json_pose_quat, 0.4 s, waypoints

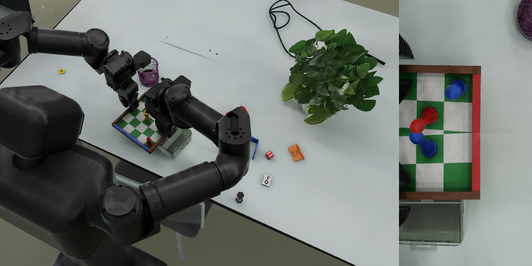R 401 -83 88, 0 0 -100, -21 -98 0, 23. L 438 91 88, 1 0 -100, -21 -98 0, 23. Camera -166 -492 1236, 46 23 -86, 44 -90 0
{"right": {"position": [0.401, -0.083, 0.088], "rotation": [0.000, -0.994, 0.108, 0.001], "gripper": 0.023}, "left": {"position": [0.438, 0.091, 0.088], "rotation": [0.000, 0.994, -0.106, 0.003], "gripper": 0.023}}

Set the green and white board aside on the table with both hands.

{"right": {"position": [0.400, -0.083, 0.087], "rotation": [0.000, -0.995, 0.103, 0.001], "gripper": 0.000}, "left": {"position": [0.437, 0.091, 0.087], "rotation": [-0.002, 0.994, -0.106, -0.001], "gripper": 0.000}}
